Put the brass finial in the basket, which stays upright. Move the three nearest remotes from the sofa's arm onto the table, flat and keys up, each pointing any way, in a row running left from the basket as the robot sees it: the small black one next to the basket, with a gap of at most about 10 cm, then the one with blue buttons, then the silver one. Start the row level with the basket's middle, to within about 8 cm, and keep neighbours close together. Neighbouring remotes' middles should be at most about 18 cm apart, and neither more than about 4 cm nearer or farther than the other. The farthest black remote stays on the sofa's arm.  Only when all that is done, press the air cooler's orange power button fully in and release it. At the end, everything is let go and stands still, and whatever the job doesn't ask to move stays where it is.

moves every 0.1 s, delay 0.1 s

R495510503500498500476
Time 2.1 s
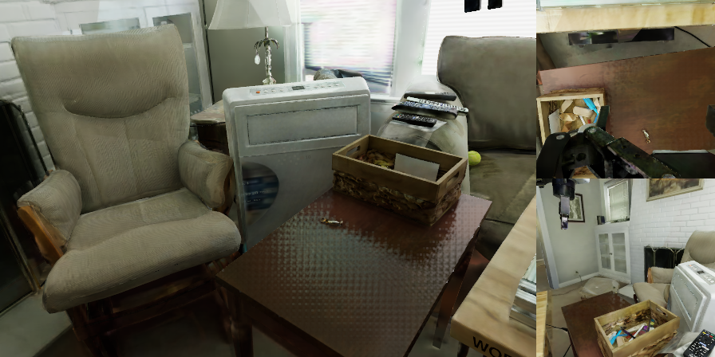C527 R587516406509598485426497432084e661433329

R489519507501496501476
R479539513501492502478
R471554518502489502487
R465568522501486502500
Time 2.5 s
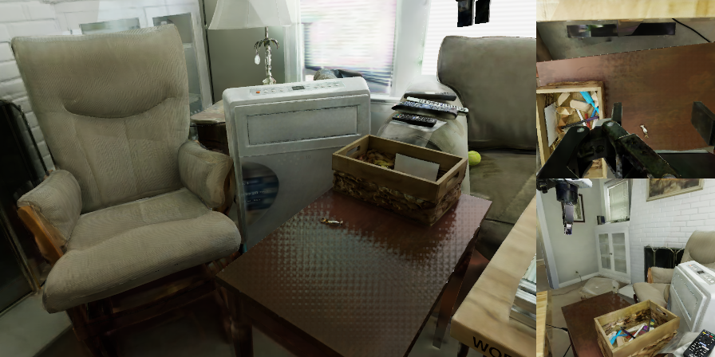C527 R583522409507599488429497430062e659431332

R461575524501485501500
R459578526501484501500
R458580527501484501500
R458580528501483500500
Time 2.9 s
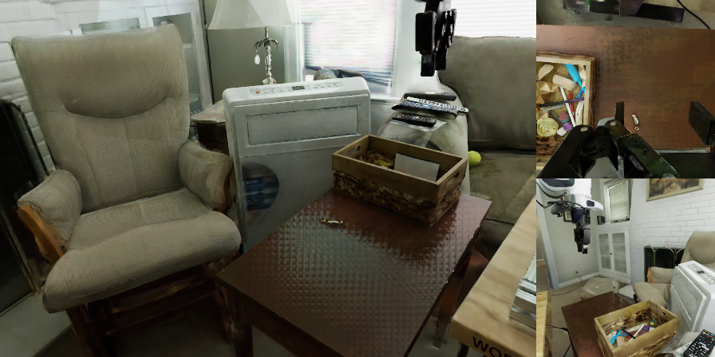C527 R572542415505600492439496421060e647423347

R458581529501483500500
R456580531502483501500
R454581533502483501500
R453582533502483501500
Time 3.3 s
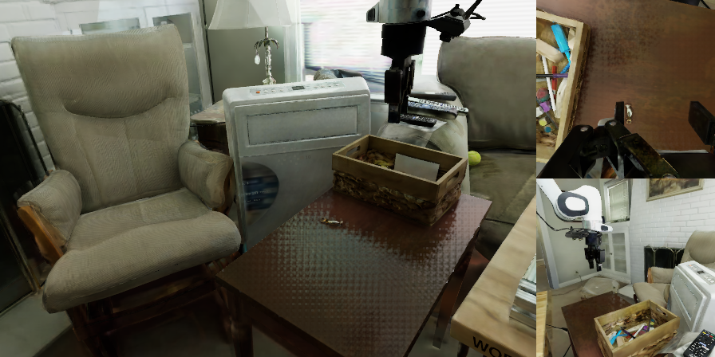C527 R561565422503600495452497412060e624421367

R453583533502483501500
R452584533502483501500
R452585533502483502500
R457587530502487501500
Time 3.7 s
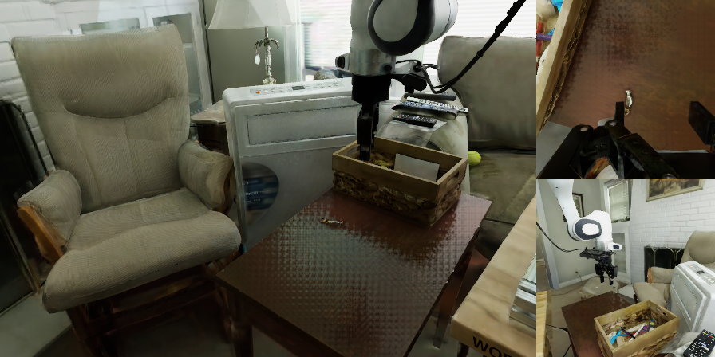C527 R548587429501600498466499406060e601430387

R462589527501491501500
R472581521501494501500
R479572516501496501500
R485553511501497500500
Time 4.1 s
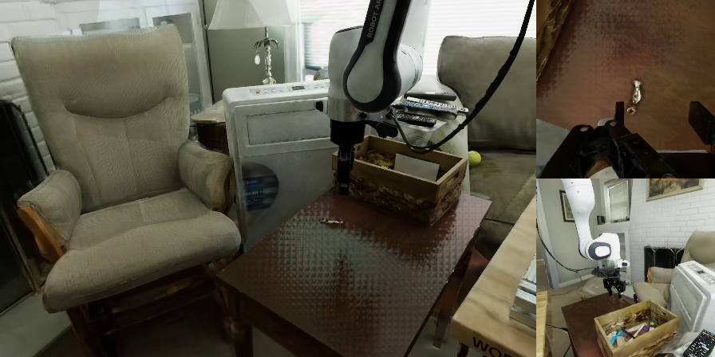C527 R540611435500600499474499403060e583447400

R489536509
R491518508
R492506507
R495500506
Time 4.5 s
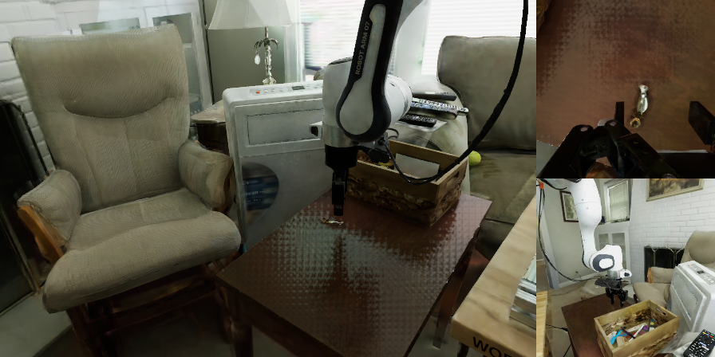C527 R537623436501600499475499403060e577458406

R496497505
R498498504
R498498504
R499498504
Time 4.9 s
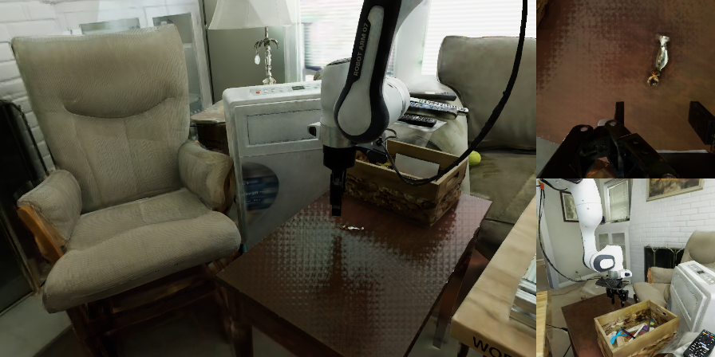C527 R536623436500600499475499403060e577459406

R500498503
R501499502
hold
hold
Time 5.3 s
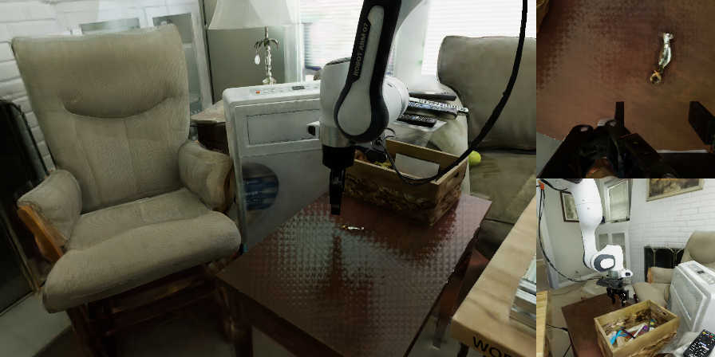C527 R536623437500600500476500403060e576459406

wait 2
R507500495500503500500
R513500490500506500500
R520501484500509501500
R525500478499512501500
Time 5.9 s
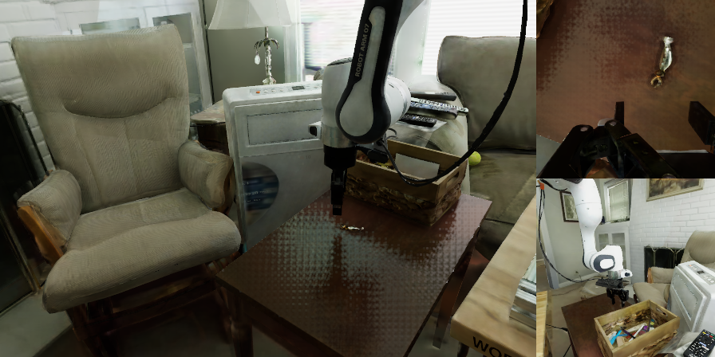C527 R538623437500600500475500403060e576459405

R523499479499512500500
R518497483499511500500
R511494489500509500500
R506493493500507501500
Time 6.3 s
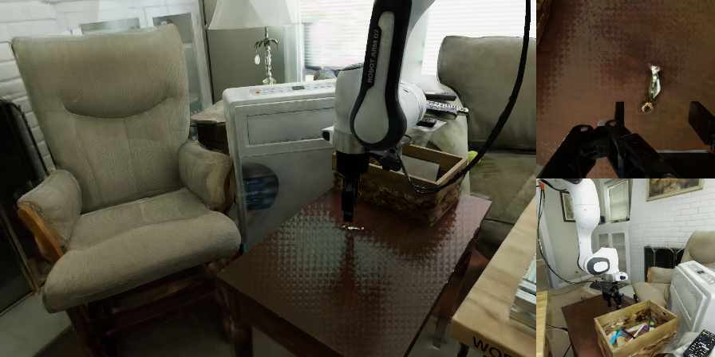C527 R544625432500600500468500405060e576459405

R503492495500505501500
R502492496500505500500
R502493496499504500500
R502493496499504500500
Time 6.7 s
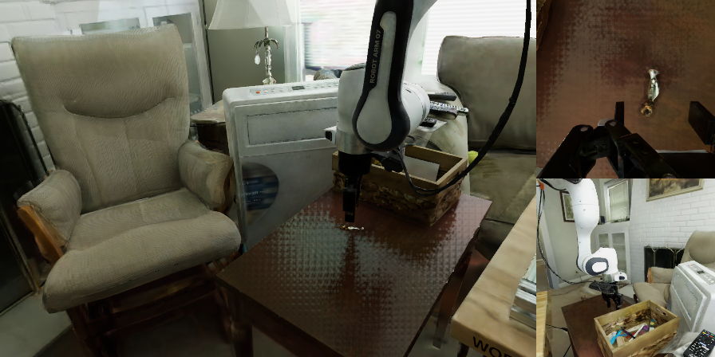C527 R544625432500600500466500406060e577458405

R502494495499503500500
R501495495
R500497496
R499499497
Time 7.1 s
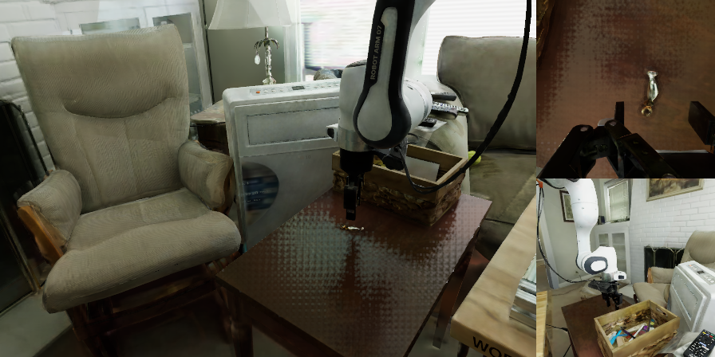C527 R545623431500600500464500407060e577457405

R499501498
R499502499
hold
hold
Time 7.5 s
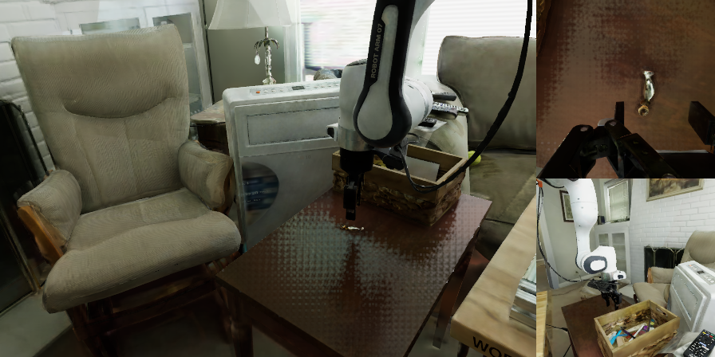C527 R545623430500600500464500407060e577456404

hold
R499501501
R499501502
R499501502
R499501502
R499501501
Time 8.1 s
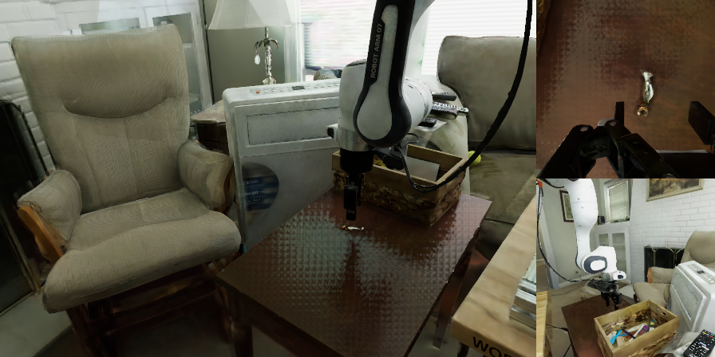C527 R545623430500600500464500407060e577457404

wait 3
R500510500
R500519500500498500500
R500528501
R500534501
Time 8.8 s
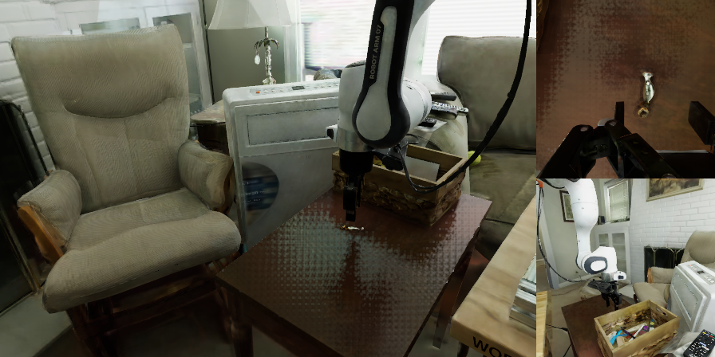C527 R545624430500600499463499407060e577458405

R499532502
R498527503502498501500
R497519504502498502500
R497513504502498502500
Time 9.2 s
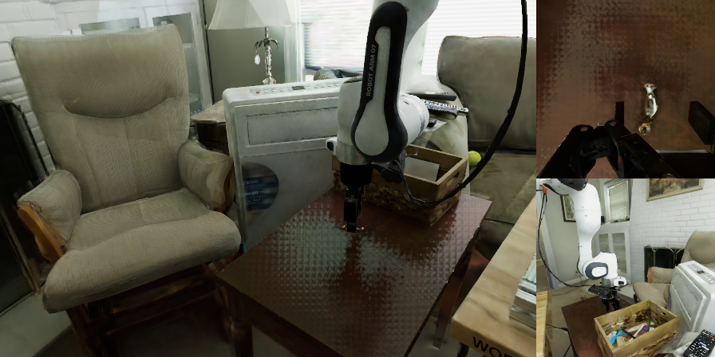C527 R546632430502600498463499407060e574464407

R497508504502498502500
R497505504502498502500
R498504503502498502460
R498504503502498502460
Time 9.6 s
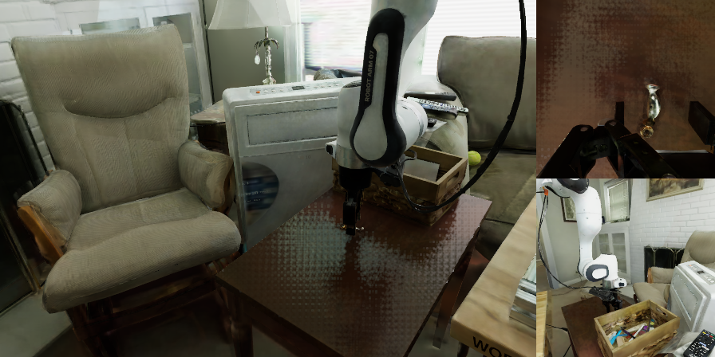C527 R545633430501600498463499407058e573466408

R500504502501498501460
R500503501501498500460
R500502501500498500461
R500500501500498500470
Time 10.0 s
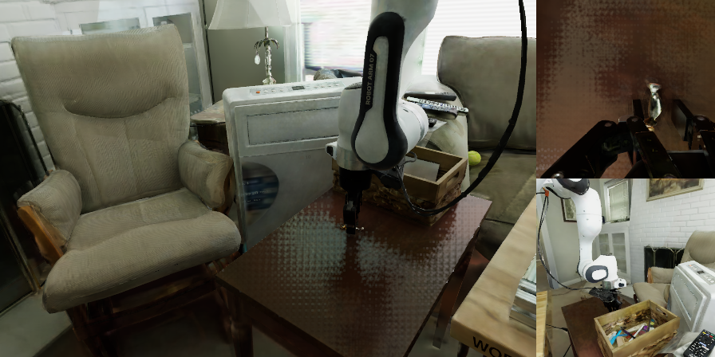C527 R545634430500600499464499407025e573467408

R500499501500499500479
R501499501500499500487
R501499501500500500488
R501499500500500500488
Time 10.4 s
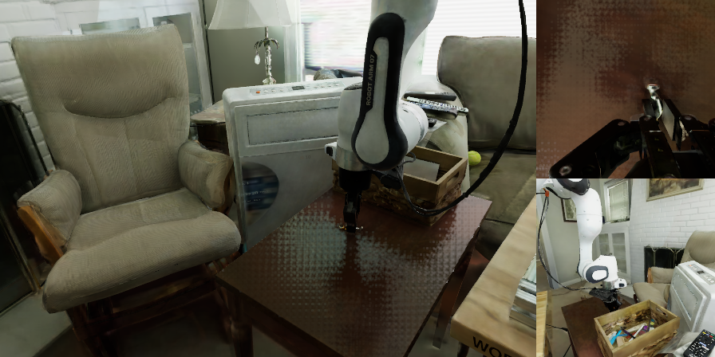C527 R545634431500600499465499406013e573467408

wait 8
R501488500500502500490
R501477500500503500490
R503454502500507500490
R506433503500511499490
R514416508499514499490
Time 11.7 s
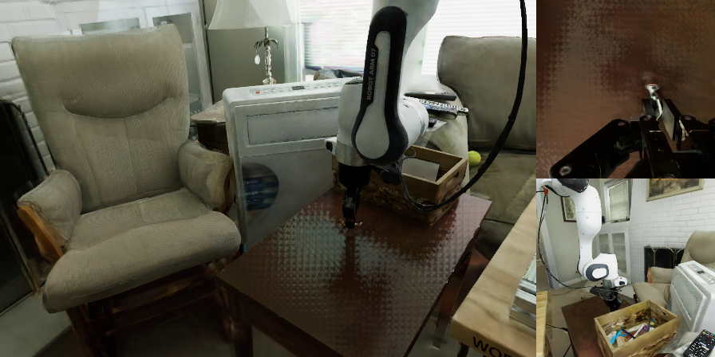C527 R544630432499600501464500407012e575463407

R522406511499516498490
R536409521498517498490
R546416528498518498490
R556435538498519499490
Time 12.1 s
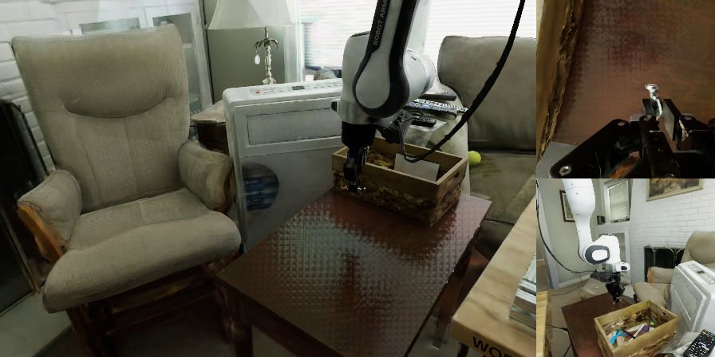C527 R548608439499600501453501412012e587446402

R561453545498518499490
R563475549498517499490
R562492551497516500490
R556515549497513500490
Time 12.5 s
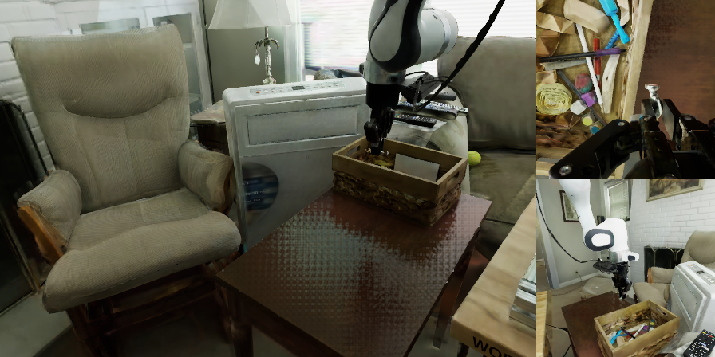C527 R566594456500600502439502421012e600436401

R549533549497511500490
R533553539497507500490
R520568530498504500490
R505569519
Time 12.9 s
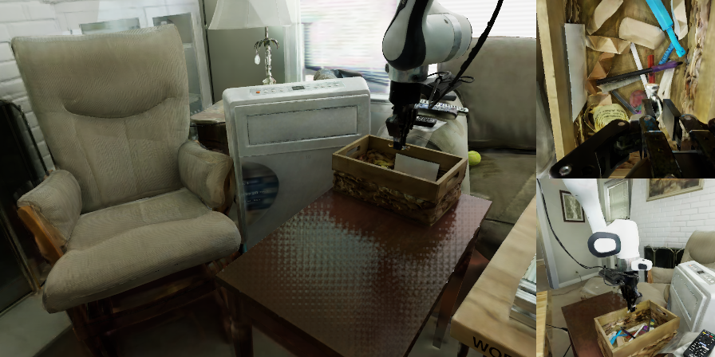C527 R583600469501600501431501428012e605441410

R495565512
R491551508
R490539507
R491528507
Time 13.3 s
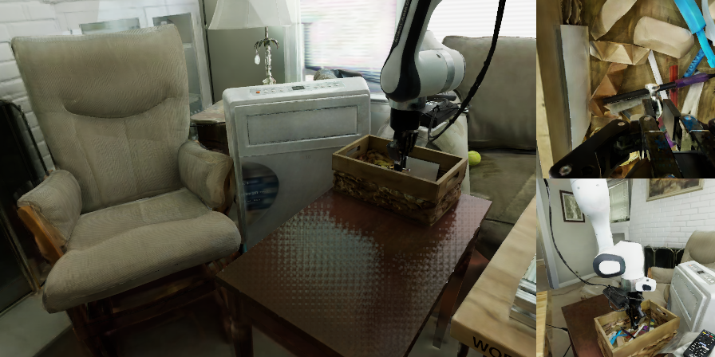C527 R585617472501600500431501428012e602454421

R493521507
R494515506
R495513505
R495511504
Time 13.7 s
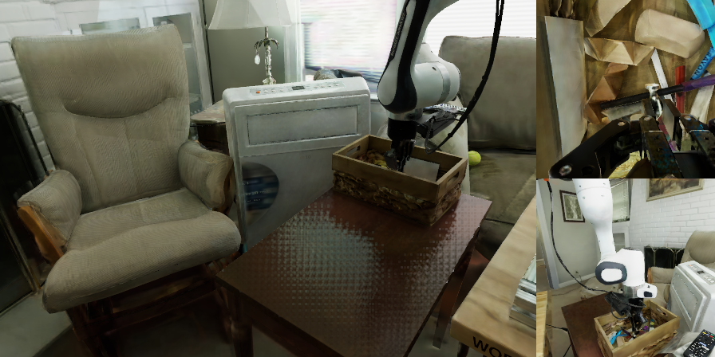C527 R584623472501600500431501428012e601459424

R495509503
R495507502
R495506502
R495505502
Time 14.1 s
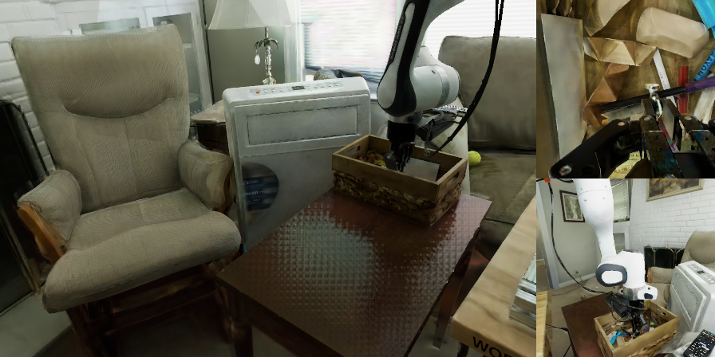C527 R584624473501600500431501428012e600460425

R495504502
R495504502500501501520
R496503502500501501520
R497503502500501501519
